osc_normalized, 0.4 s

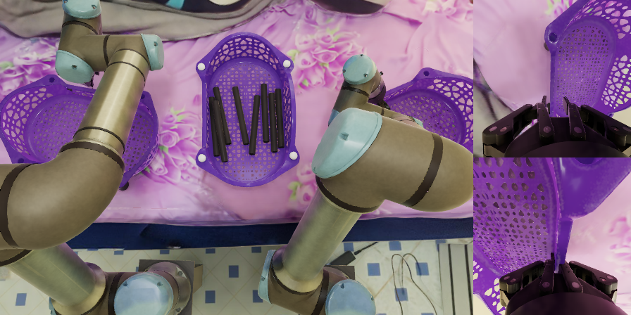R 595 -424 32, 13 -51 -85, 89 43 -12, 5. L 599 471 151, -7 33 -94, -98 17 13, 40. Camera 121 13 1039, 26 2 -96, 3 -100 -2

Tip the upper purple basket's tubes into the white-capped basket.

[0.002, -0.008, 0.017, -0.004, -0.005, -0.001, 0.08, 0.000, 0.000, 0.000, 0.000, 0.000, 0.000, 0.10]
